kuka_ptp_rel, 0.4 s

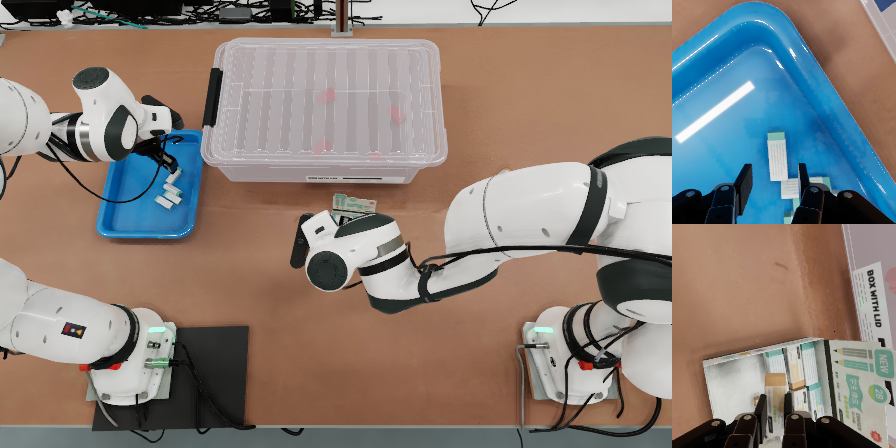R joints 64 24 11 -119 -48 135 36, 231 13 82, 46 -8 -89, 86 -22 46, 18. L joints -15 7 10 -147 -3 154 33, 448 496 66, -1 -2 -100, -57 -82 2, 42. Camera -82 21 1040, 35 1 -94, 0 -100 -1

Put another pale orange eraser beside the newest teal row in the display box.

R: PTP_REL {A1 0.40, A2 0.08, A3 -0.46, A4 -0.17, A5 -0.22, A6 0.43, A7 0.27}
R: GRIP(0.0)
L: GRIP(41.7)
